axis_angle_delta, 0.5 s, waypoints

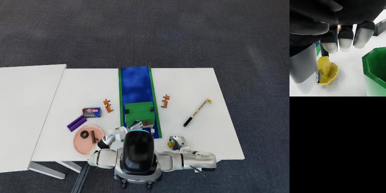R 163 -196 28, -4 40 -92, -100 -10 0, 34, tips -13 -74 125, -14 -121 125, -1 -83 78, 13 -85 73, 29 -88 66. L 247 30 92, 50 8 -86, 17 -99 0, 17, tips 22 76 132, 19 105 130, 19 80 82, 32 83 74, 44 86 63. Camera -161 -29 1119, 51 1 -86, 5 -100 2

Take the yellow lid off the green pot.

right position: 3.7 -0.1 6.4; rotation: 0.84 -0.01 -0.54 11.7; gripper: 3.9; thumb: 0.0 -0.1 0.0; index: 0.0 0.1 0.0
left position: 1.3 0.2 3.3; rotation: 0.01 -0.96 -0.28 0.7; gripper: 0.0; index: 0.0 0.0 0.0
